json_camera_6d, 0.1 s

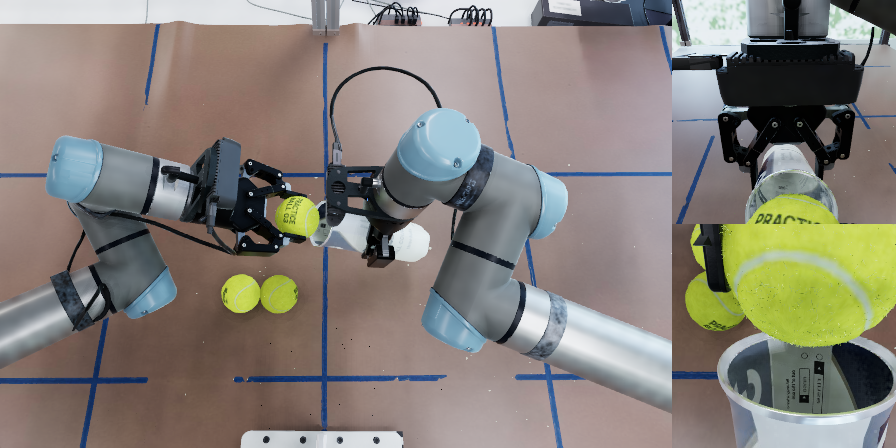R 52 18 733, -19 35 92, 0 -94 35, 74. L -54 -9 665, 84 19 51, 0 94 -35, 65. Camera 807, 1 -35 -94
{"right": {"position": [0.052, 0.018, 0.733], "rotation": [-0.982, -0.067, -0.178, 0.000, -0.936, 0.352], "gripper": 0.074}, "left": {"position": [-0.054, -0.009, 0.665], "rotation": [0.542, -0.292, -0.788, 0.000, 0.938, -0.347], "gripper": 0.065}}

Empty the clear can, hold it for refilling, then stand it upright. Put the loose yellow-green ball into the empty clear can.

{"right": {"position": [0.053, 0.017, 0.733], "rotation": [-0.982, -0.068, -0.176, 0.002, -0.936, 0.352], "gripper": 0.034}, "left": {"position": [-0.046, -0.007, 0.667], "rotation": [0.539, -0.292, -0.790, -0.002, 0.937, -0.348], "gripper": 0.025}}
